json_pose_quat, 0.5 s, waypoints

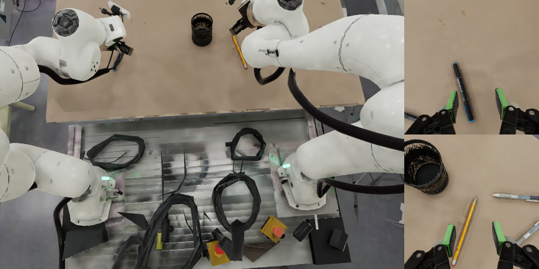R 496 -194 130, 46 18 -87, 57 -81 14, 51. L 461 240 85, 39 -15 -91, -51 -86 -8, 53. Camera -153 -11 971, 28 -2 -96, -7 -100 0
{"right": {"position": [0.496, -0.194, 0.130], "rotation": [0.011, -0.916, -0.310, -0.253], "gripper": 0.051}, "left": {"position": [0.461, 0.240, 0.085], "rotation": [0.018, 0.940, -0.267, 0.213], "gripper": 0.053}}

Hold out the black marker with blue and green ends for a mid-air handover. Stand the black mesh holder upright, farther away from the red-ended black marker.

{"right": {"position": [0.552, -0.108, 0.128], "rotation": [0.003, -0.959, -0.276, -0.069], "gripper": 0.028}, "left": {"position": [0.448, 0.283, 0.044], "rotation": [0.011, 0.987, -0.147, 0.070], "gripper": 0.028}}
